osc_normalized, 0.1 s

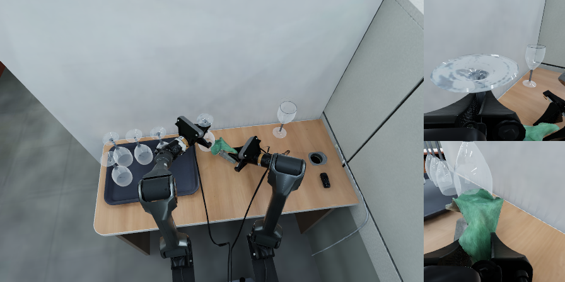R 381 -100 67, 57 72 -40, 78 -63 -2, 26. L 445 2 200, 64 -74 -19, -76 -65 -1, 7. Camera -173 26 1047, 54 -4 -84, -11 -99 -3

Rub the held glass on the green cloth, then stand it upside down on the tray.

[0.001, -0.003, 0.000, 0.000, 0.000, 0.000, 1.00, 0.005, 0.010, -0.002, -0.002, 0.006, 0.178, 1.00]
